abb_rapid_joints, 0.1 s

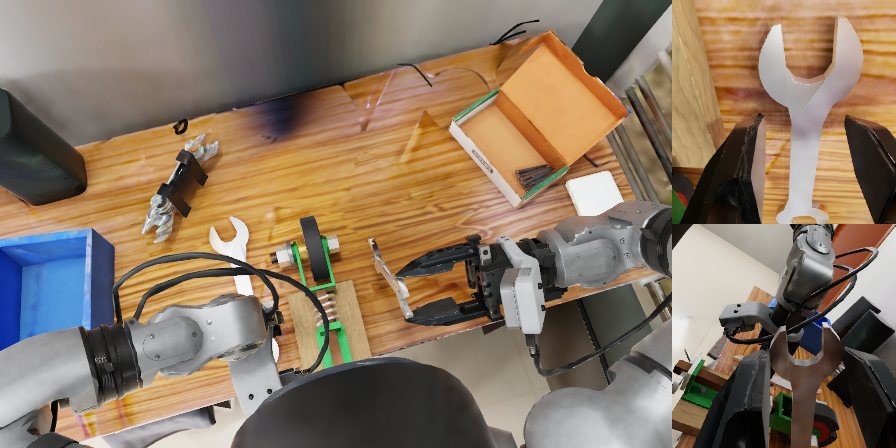R joints -78 -85 122 -3 17 -80 -9, 164 -81 180, 3 100 -5, 85 0 53, 39. L joints -85 60 -99 -32 30 -3 -64, 203 88 13, 13 -1 -99, 0 100 -1, 44. Camera 87 15 698, 30 -8 -95, -27 -96 0
T_ROB_R: MoveAbsJ [-78.5,-85.2,121.6,-2.9,16.6,-79.7,-8.6], vmax, fine, tool0;
T_ROB_R: g_MoveTo 39.4;
T_ROB_L: MoveAbsJ [-84.7,60.2,-99.5,-32.3,30.0,-2.5,-63.5], vmax, fine, tool0;
T_ROB_L: g_MoveTo 43.7;

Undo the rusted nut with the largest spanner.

T_ROB_R: g_MoveTo 0.0;
T_ROB_L: MoveAbsJ [-84.8,60.2,-99.6,-32.1,30.4,-2.5,-63.8], vmax, fine, tool0;
T_ROB_L: g_MoveTo 0.0;
